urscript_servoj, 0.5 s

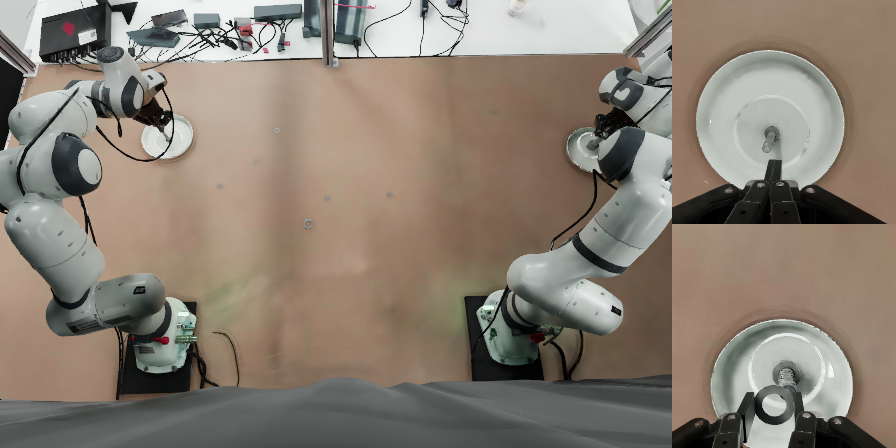R joints -30 38 -3 -91 0 130 -34, 580 -917 105, -2 -4 -100, 0 -100 4, 36. L joints 14 28 -10 -108 9 136 -2, 632 584 106, 0 3 -100, 1 -100 -3, 0. Camera -143 -3 1309, 33 0 -95, -2 -100 -1
servoj([-0.5300, 0.6575, -0.0564, -1.5946, 0.0015, 2.2654, -0.5904]) # right
rq_move(150) # right
servoj([0.2357, 0.4826, -0.1741, -1.8858, 0.1593, 2.3652, -0.0386]) # left
rq_move(255) # left

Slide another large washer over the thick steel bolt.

servoj([-0.5727, 0.6998, -0.0363, -1.5347, 0.0395, 2.2401, -0.6443]) # right
rq_move(255) # right
servoj([0.2626, 0.5268, -0.1780, -1.8464, 0.1355, 2.3692, -0.0006]) # left
